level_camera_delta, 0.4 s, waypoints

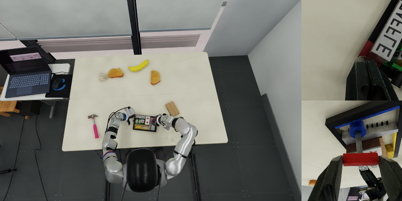R 24 1029 232, -44 88 18, -46 -5 -88, 44. L -123 1080 283, 61 74 30, 43 1 -90, 0. Camera 1104, 0 94 35, 100 0 0

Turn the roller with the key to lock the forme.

R501502506500477499488 L499503498499500501500
